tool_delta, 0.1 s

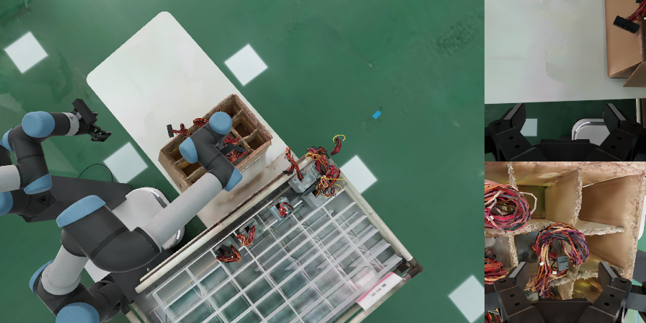R -145 1300 181, -27 94 -21, -74 -34 -58, 76. L -533 1196 274, 27 94 22, 62 1 -79, 85. Camera 1469, 0 99 11, 100 0 0

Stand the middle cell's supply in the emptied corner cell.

R501497531500500500499 L500500500
